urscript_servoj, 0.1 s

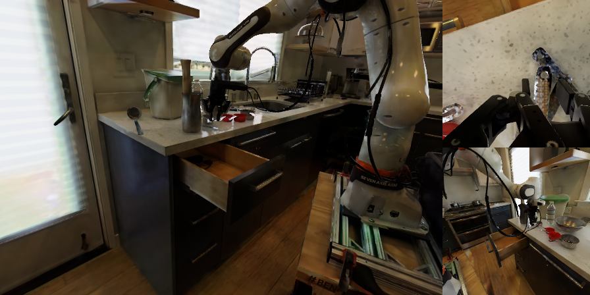R joints -6 20 -5 -106 7 129 17, 631 -109 41, 4 6 -100, 54 84 8, 32. Camera 135 741 267, 44 -83 -35, -87 -49 6
servoj([-0.1112, 0.3419, -0.0897, -1.8556, 0.1271, 2.2475, 0.2981])
rq_move(160)

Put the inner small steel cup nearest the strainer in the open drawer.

servoj([-0.1124, 0.3324, -0.0895, -1.8615, 0.1309, 2.2437, 0.2931])
